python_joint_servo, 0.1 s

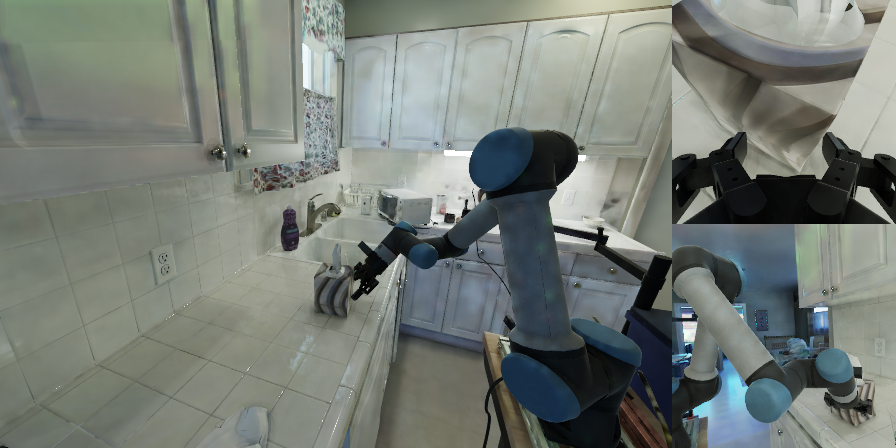R joints -232 -67 118 -145 -47 -83, 565 -228 47, 57 37 -73, 54 -84 0, 68. Camera 397 584 551, 26 -92 -30, -96 -28 2
arm.servo_j([-4.044, -1.178, 2.053, -2.537, -0.823, -1.441])
arm.gripper.move(0.068)

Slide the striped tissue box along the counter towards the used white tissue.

arm.servo_j([-4.004, -1.176, 2.066, -2.555, -0.815, -1.430])
